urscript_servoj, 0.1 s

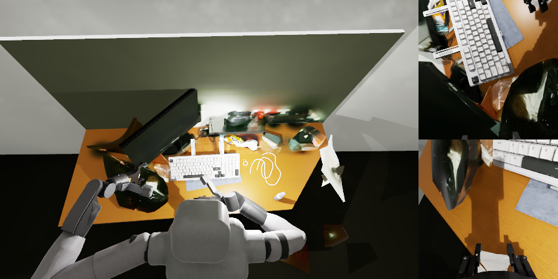R joints 5 38 -51 -123 82 43 -25, 231 75 59, 13 74 -65, 52 -61 -60, 39. L joints -77 112 83 -130 -7 -6 -48, 341 318 233, 52 -31 -80, -77 24 -59, 70. Camera -8 0 1258, 46 -1 -89, -1 -100 1
servoj([0.0912, 0.6670, -0.8841, -2.1456, 1.4232, 0.7587, -0.4280]) # right
rq_move(113) # right
servoj([-1.3521, 1.9596, 1.4460, -2.2610, -0.1230, -0.1100, -0.8400]) # left
rq_move(2) # left

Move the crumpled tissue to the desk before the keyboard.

servoj([0.2752, 0.5231, -1.1033, -2.0919, 1.2062, 0.8584, -0.4302]) # right
rq_move(153) # right
rq_move(0) # left
